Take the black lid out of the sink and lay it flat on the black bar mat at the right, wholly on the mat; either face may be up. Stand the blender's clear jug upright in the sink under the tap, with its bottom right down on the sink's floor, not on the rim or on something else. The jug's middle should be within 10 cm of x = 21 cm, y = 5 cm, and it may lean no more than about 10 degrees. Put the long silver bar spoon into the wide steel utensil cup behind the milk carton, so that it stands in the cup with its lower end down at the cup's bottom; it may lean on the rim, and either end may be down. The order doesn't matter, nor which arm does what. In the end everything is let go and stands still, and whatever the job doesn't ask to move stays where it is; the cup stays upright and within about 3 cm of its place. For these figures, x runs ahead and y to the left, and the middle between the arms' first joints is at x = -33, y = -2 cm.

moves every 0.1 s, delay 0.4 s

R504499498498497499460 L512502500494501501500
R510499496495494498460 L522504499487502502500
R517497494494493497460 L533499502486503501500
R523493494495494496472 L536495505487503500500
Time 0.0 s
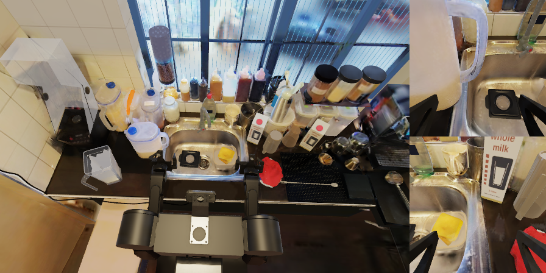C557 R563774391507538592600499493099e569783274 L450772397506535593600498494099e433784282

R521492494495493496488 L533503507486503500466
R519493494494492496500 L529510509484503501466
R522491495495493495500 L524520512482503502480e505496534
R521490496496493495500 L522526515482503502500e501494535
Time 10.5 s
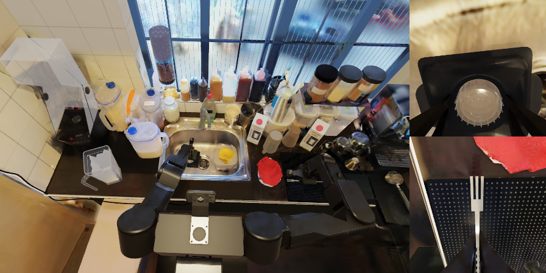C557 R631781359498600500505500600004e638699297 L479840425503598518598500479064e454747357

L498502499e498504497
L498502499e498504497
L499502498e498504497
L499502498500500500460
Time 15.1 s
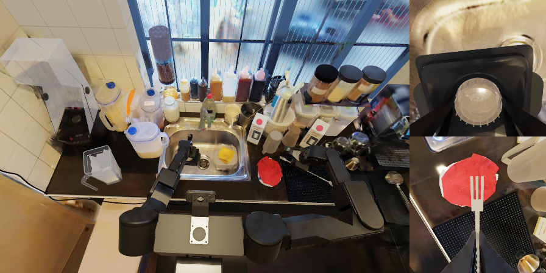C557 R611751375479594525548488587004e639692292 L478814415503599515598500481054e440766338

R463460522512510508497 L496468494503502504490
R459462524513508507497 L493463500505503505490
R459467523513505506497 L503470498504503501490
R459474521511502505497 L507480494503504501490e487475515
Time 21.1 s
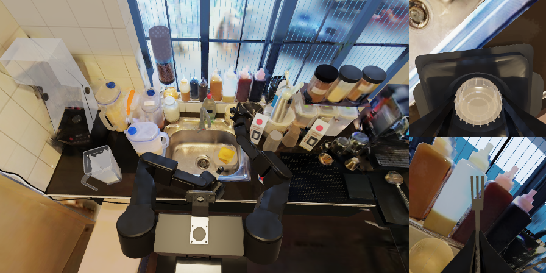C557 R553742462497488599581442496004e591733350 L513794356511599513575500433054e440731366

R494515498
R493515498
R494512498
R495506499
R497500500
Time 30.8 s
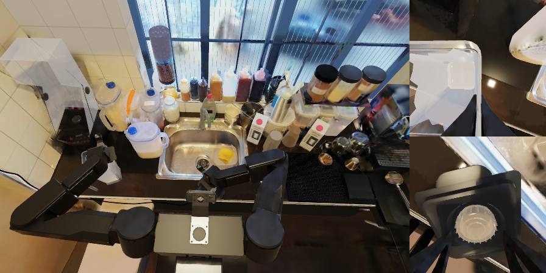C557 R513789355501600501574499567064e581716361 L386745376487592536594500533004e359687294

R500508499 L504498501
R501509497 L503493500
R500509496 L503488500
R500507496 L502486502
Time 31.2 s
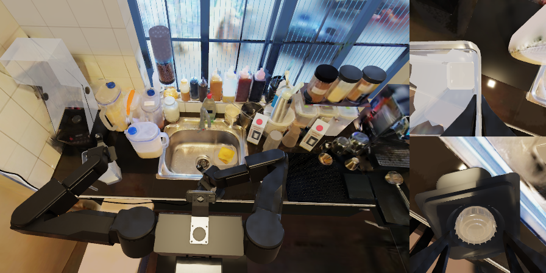C557 R512790356500600502574499567064e580716361 L387746376487592537594500533004e359687295

R500506497 L501485504
R500505496 L500487504
R500505496 L500486505503501501498
R500506496 L500483506503501501498
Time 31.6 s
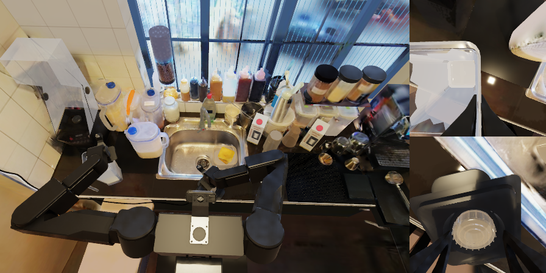C557 R513792356501600502574498567064e580717361 L388745375489594532594500533004e359687295

R500506496 L499481507505500502498
R500507497 L498479508506500502498
R500506497 L498482507505500501498
R501505497 L498484507505500501498
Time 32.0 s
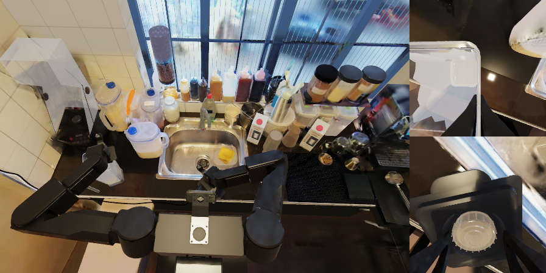C557 R512792356500600502574499567064e580717361 L388744374490595529595500532003e359687295

R501504498 L498484507506500502498
R501504498 L498484507506500502498
R501504498 L498485507505501502498
R501504498 L499485507505500501498
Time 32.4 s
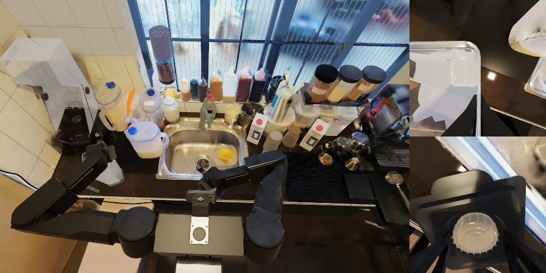C557 R512793356500600502574499567064e580718361 L388743374489595529595501533003e359687295

R501502498 L499488505504500501498
R501501499 L500494502
L500497500
hold
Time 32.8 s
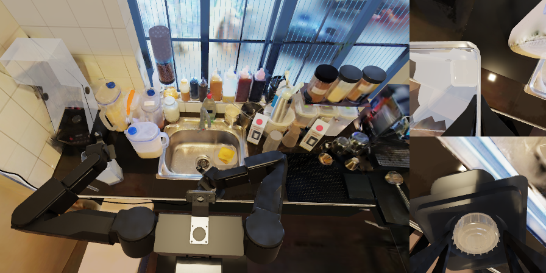C557 R512794355500600501574499567064e580718361 L388740375488594532595500533003e359687295

hold
hold
hold
hold
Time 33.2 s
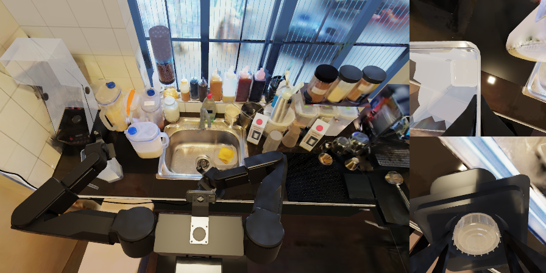C557 R512794355500600501574499567064e580719361 L388739376488593533595500532003e359687295

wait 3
R500499501499500500460 L515500498500504500498
R500500500499500500460 L530499496500509501498
R500499502500501500460 L534500495499511501498
R500499502500500500460 L538502497499511500498
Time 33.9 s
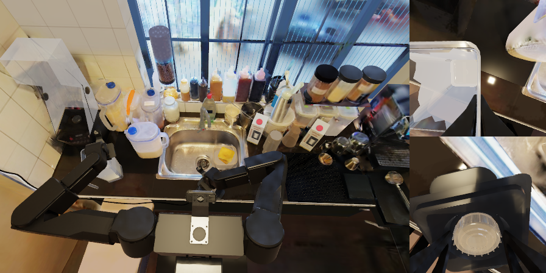C557 R512794355501600501574499567064e580719361 L388739376488593534595501532003e359687295

R500499501500500500460 L538503495499511501498
L540503494499512501498
R503487502 L542503494499513501498
R506475502501501500490 L541503494499513501498
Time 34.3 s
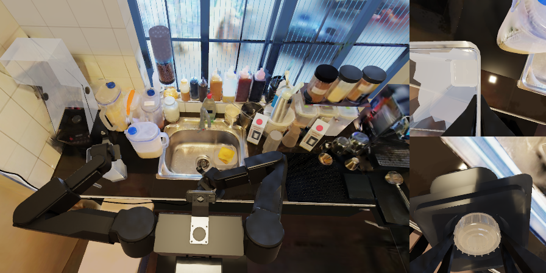C557 R512794355500600500574499568054e580719361 L398738374490593535597502522003e360688298

R507469501 L539503495499511501498
R513466505503501502490 L539503494499511501498
R521468506502503502490 L541503495498513501498
R526471505501504501490 L541503494498513501498e512494535
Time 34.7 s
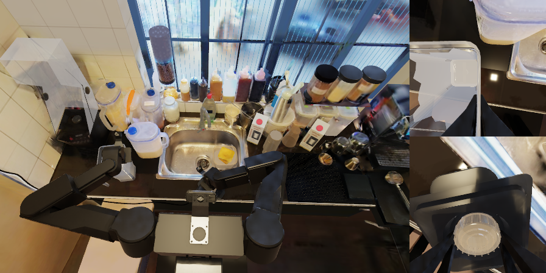C557 R514793354503600499575499566054e581717361 L412737372493593537600504507003e361690306

R530477506502505502490 L540503497499512501498e515490538
R532481507502505502490 L540502496499512502498
R535486505501506501490e538481482 L538504498499512502498
R534487507502506502490 L538504499498512501498
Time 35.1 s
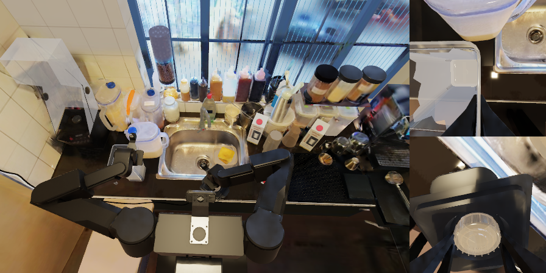C557 R521784355503600499577498563054e588712359 L427737370497592538600506493003e365691317

R534488508502505502490 L535502501499510502498e523488537
R538490506501507501490 L535502503499510502498e525484536
R536489508502507501490 L536501504498511502498
R535489509502507501490 L535503507499510501498
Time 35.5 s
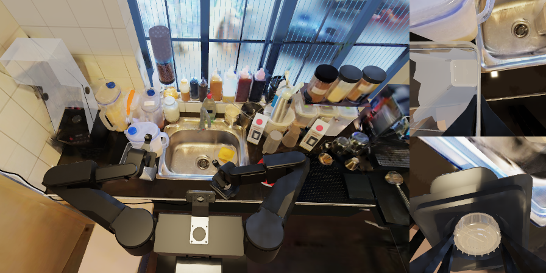C557 R534782357502600500583499556054e601707352 L441737369501593537597507479003e373688331

R535489510503507501490 L533504509498509501498
R536490511503508501490 L532504514498508502498e529488528
R536490512503508501490 L532503518499507501498e530486526
R535490513503508501490 L531500520501507502498
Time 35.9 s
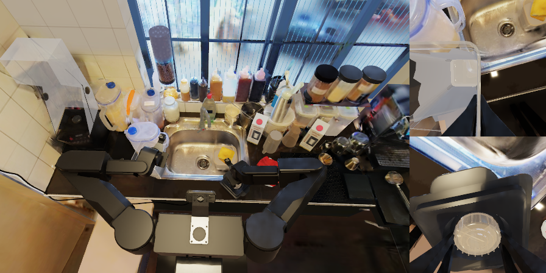C557 R550781357502600498588499548054e615703341 L457736370506592538593509463003e384684345

R535489513503508500490 L531501522500506501498
R535489513503508500490 L530504521498505501498
R534490512503508501490e519493472 L530503524499505500498
R536490513503508501490e519494470 L529507525499505500498e526497517
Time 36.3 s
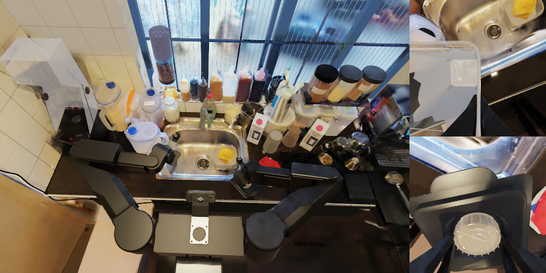C557 R562781358501600498591500541054e623700332 L468736375510592538588509454003e393682353

R538492512502509500490 L528512524498504500498e526499517
R537497506501509499490 L524513522498503502498
R537496506501508500490 L520516522500501501498
R537495506501508501490 L517523519499501501498
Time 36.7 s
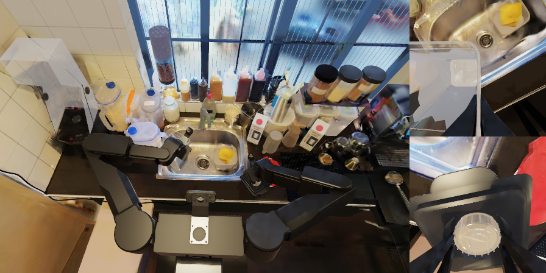C557 R574779362500600500594500533054e629697322 L481736382515592537583509444003e402681360

R540495508501509500490 L515529516498502501498
R541495508501509500490 L511532513
R540494509502509500490 L507532512
R540493509502509500490 L505533509
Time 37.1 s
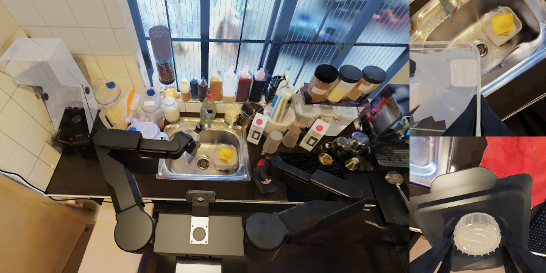C557 R590780363501600499597499523054e634694313 L491741389516592535578510439003e411683364

R540493509502509500490 L504535508498499502498
R540493509502510500490 L504535507
R540493509502510500490e505500484 L503534507
R541493509502509500490e505501485 L502535505
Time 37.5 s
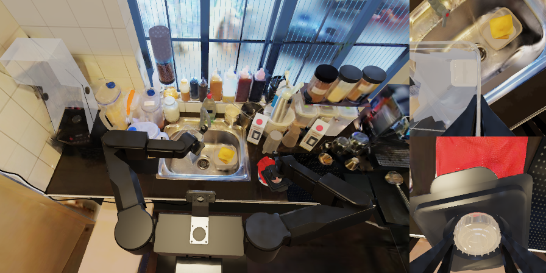C557 R603780364501600498599500514054e636693307 L494750393516592535578509438003e414689367

R541496507502509500490 L502536505e506527502
R542497505501509499490 L502536504e506527501
R542498506501509500490 L502537503497499500498
R541501506502508500490 L503536504
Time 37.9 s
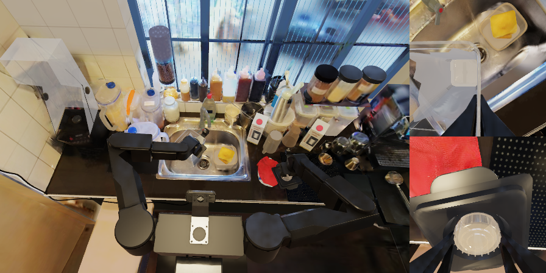C557 R617779367500600499600500504054e637692303 L496760395516592535578510438003e417696368

R537502505501508499490 L501533504
R532508503501507500490 L500538502
R528514505501505501490 L500542501
R523517502500504500490 L501540500
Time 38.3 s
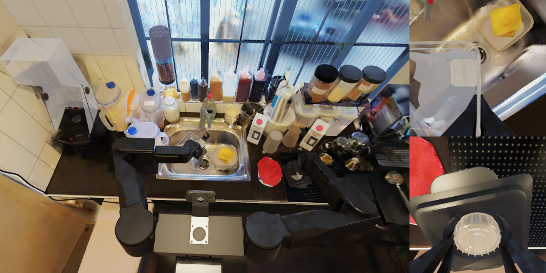C557 R633781368501600499600499494054e637693302 L497773397517592535578509438003e419706368

R514517505 L500535499498499502498
R504515504 L500526500
R502513504 L500521501e504517497
R501510502 L500517499e503515497
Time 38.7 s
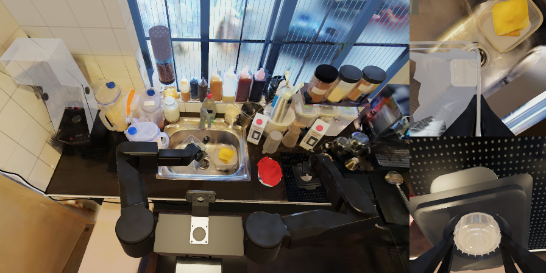C557 R645785368501600500599499486054e637694303 L497784398517592534578509438003e420712367

R500508502 L501517497
R497506502 L502513498
R496506503 L503511499
R495503503 L502509498
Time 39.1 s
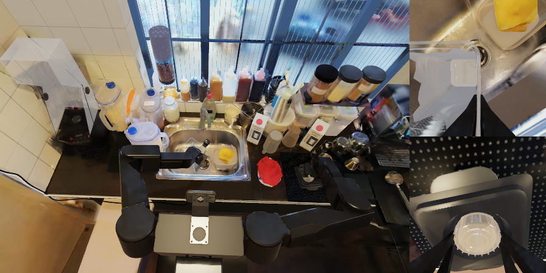C557 R648790369501600500599499486054e636697305 L497791399516592535578510438003e422717367

R495502503 L503507497
R495500503500499501515 L503506497499500500540
R495500503500499501515 L502506497499500500540
R494500503500499501514e500504499 L502507496498500501538
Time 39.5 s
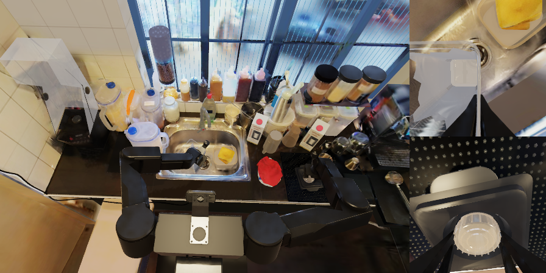C557 R649792369501600500599499486054e636698306 L497793399516593535578510438003e422719366

R493500503e500504499 L500508496498500501518
R493501503 L499508496499500501506
R495501502 L497506497
R495501502 L498504497
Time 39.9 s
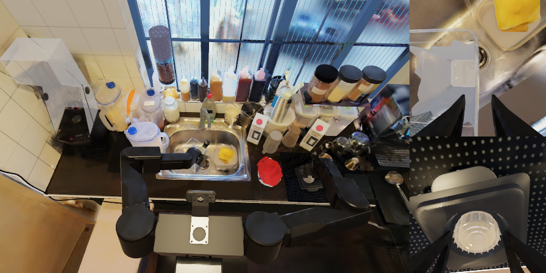C557 R649792368501600499599499486067e636698306 L498792399517592535578509438044e422719366

R496500502 L498504497
R496484502 L497487494
R495466502 L496471490
R495450500 L499454485
R499438500505501500500 L495444485
R504437493504502499500 L494446480
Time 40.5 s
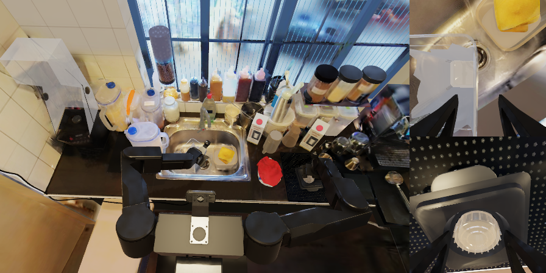C557 R647791368501600497599499487067e636697304 L497792398515593534579510439049e422716367

R500441490503502499500 L497448476e484478497
R500461495504501499500 L500466484501502498500e489489497
R503481498504500499500 L500484495501502497500
R508494495 L497494500
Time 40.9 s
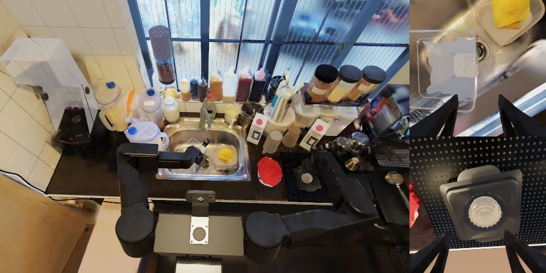C557 R643774368500600496599500488067e638693300 L495777392513593534579511440049e420711367

R510494495 L494496502
R510494495 L495496502
R508495496 L495496502
R505496498 L497496501
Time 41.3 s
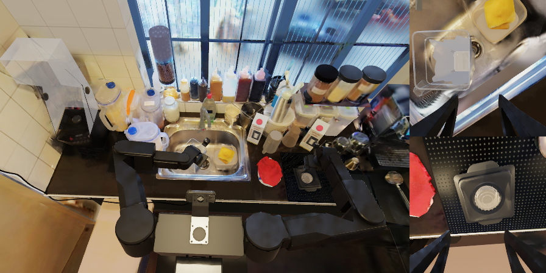C557 R641766368499600499599500489067e639689295 L496769388516593534577509437049e417707367

R502498500 L499496500
L500497499
hold
hold
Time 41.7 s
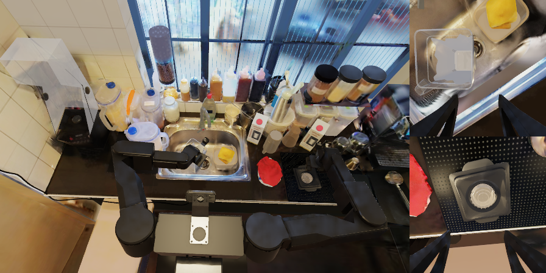C557 R643764367500600500599500487067e639689293 L495769388516593534578509438049e416707367

hold
hold
hold
hold
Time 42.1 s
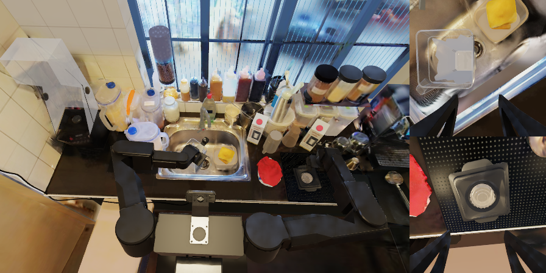C557 R643764367500600500599499487067e639689293 L495768388516593534578509438049e416706367

hold
hold
hold
hold
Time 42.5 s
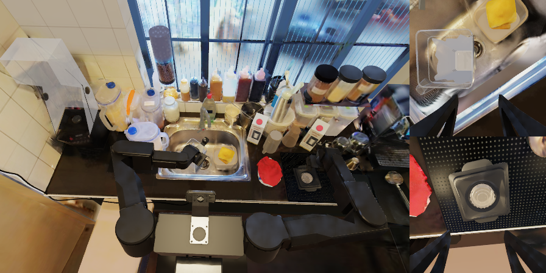C557 R643764367500600500599499487067e639689293 L495768388516593534578509438049e416706367

hold
hold
hold
hold
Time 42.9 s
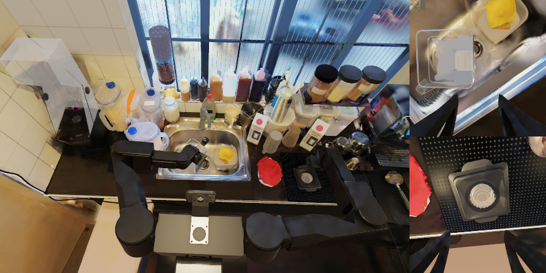C557 R643764367501600500599499487067e639689293 L495768388516593534578509438049e416706367

done
